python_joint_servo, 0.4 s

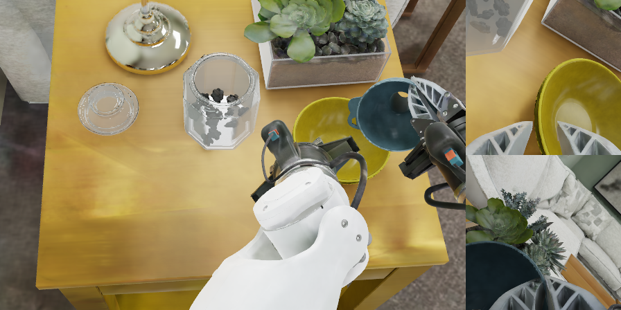R joints -93 -67 65 -95 -24 7 -5, 543 -116 215, 95 26 -19, 32 -65 69, 5. L joints 80 -76 -53 -91 -78 14 53, 503 22 99, 64 -14 -75, 34 -83 45, 19. Camera 144 178 835, 44 -7 -89, -4 -100 6
right.servo_j([-1.630, -1.163, 1.131, -1.666, -0.427, 0.120, -0.094])
right.gripper.move(0.005)
left.servo_j([1.395, -1.331, -0.933, -1.596, -1.356, 0.245, 0.930])
left.gripper.move(0.019)

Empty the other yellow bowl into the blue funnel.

right.servo_j([-1.564, -1.292, 1.013, -1.436, -0.577, 0.036, -0.282])
right.gripper.move(0.000)
left.servo_j([1.455, -1.181, -1.043, -1.725, -1.450, 0.320, 0.921])
left.gripper.move(0.020)
